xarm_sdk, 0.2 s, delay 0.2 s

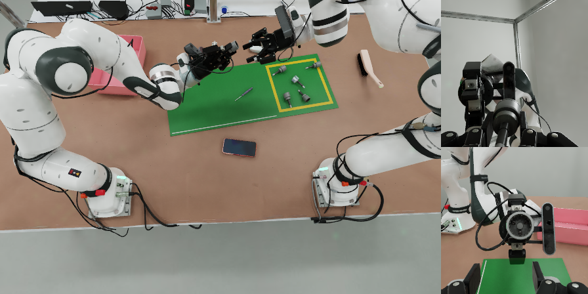R 420 -107 343, -15 93 -34, 99 16 0, 60. L 424 -46 366, 14 -83 54, -9 54 84, 32. Camera -174 26 1018, 31 -2 -95, -4 -100 1
right.set_servo_cartesian([420.0, -107.4, 343.5, 179.9, -70.3, 99.0])
right.set_gripper_position(573)
left.set_servo_cartesian([423.7, -45.6, 365.6, 57.0, 0.0, 9.5])
left.set_gripper_position(305)

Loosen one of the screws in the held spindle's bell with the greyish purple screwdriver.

right.set_servo_cartesian([430.4, -81.4, 345.8, 179.4, -72.0, 98.5])
right.set_gripper_position(568)
left.set_servo_cartesian([423.7, -45.6, 365.6, 57.0, 0.1, 9.5])
left.set_gripper_position(0)
